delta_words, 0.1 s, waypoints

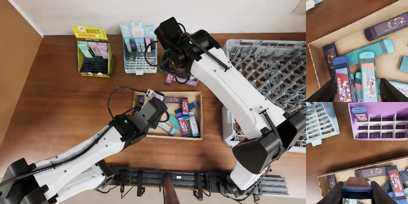R 41 520 341, -6 90 43, 94 20 -29, 30. L -59 632 225, 9 78 62, 90 20 -39, 45. Camera 750, -7 93 37, 100 7 0

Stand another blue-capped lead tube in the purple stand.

R left 4 up 2 away 30 tipaway 11 cw 3 tipright 14 close 10 L left 27 down 16 near 3 tipnear 13 ccw 7 tipright 4 close 1
